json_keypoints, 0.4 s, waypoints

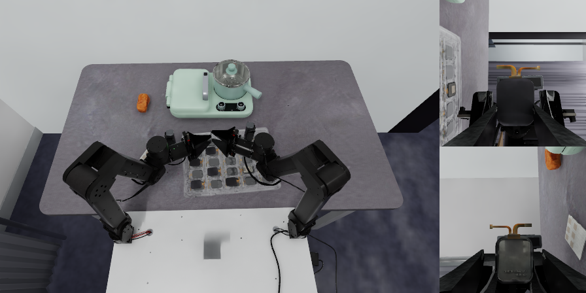R 300 -16 170, 42 91 -1, -2 0 -100, 54. L 288 7 169, 40 -92 -2, 2 -1 100, 34. Camera -145 -11 916, 48 -3 -88, -3 -100 2
{"right": {"points": [248.8, -124.9, 171.4, 300.4, -16.2, 207.4, 298.9, -16.3, 133.3]}, "left": {"points": [239.8, 117.1, 171.1, 288.6, 7.0, 195.9, 287.6, 7.6, 142.2]}}

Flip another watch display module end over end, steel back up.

{"right": {"points": [250.9, -119.6, 172.4, 304.3, -12.3, 210.3, 303.9, -11.8, 135.4]}, "left": {"points": [239.5, 118.2, 173.1, 289.3, 8.9, 196.1, 289.0, 9.1, 148.6]}}
